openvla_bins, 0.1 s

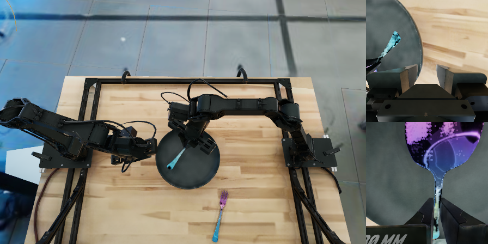R 12 94 934, -25 65 72, 78 58 -26, 6. L -138 129 903, 47 32 82, -88 29 39, 31. Camera 1030, 0 -40 -91

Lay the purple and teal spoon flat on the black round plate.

127 130 130 128 128 128 0 128 128 128 128 128 128 101
